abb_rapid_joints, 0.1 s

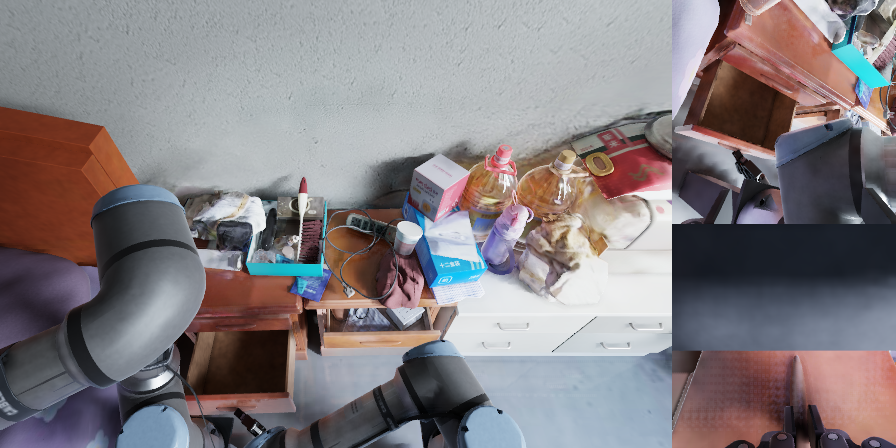R joints 23 -200 -79 98 32 -90, 143 283 93, 57 82 -1, -1 1 100, 13. L joints 29 -68 -114 -128 82 98, 81 508 640, 43 -49 -76, 25 -74 62, 88. Camera -98 -43 1299, 64 2 -77, 1 -100 -2
T_ROB_R: MoveAbsJ [23.2,-199.7,-78.9,98.1,32.3,-90.4], vmax, fine, tool0;
T_ROB_R: g_MoveTo 12.8;
T_ROB_L: MoveAbsJ [29.1,-68.0,-114.1,-127.9,82.2,97.7], vmax, fine, tool0;
T_ROB_L: g_MoveTo 87.6;

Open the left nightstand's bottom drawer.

T_ROB_R: MoveAbsJ [24.1,-199.7,-79.0,98.0,31.3,-90.5], vmax, fine, tool0;
T_ROB_R: g_MoveTo 0.3;
